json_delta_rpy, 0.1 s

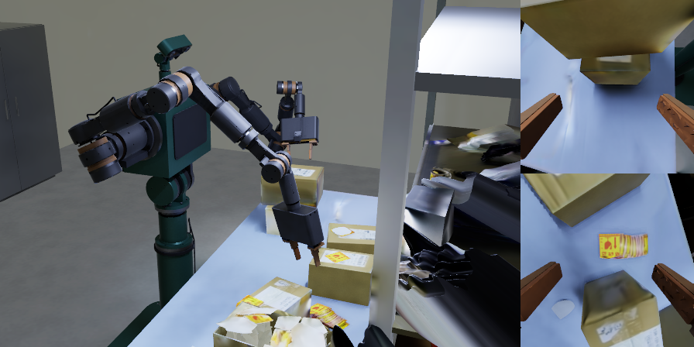R 590 -338 153, 25 5 -97, 82 -54 19, 70. L 373 318 207, 19 -56 -81, -98 -13 -14, 72. Camera 948 -1675 896, -32 88 -34, 94 34 0

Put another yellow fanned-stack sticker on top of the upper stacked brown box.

{"right": {"position": {"x": 3.9, "y": 1.9, "z": -21.5}, "rotation": {"roll": 0.1, "pitch": -0.1, "yaw": 0.1}, "grip": 0.98}}
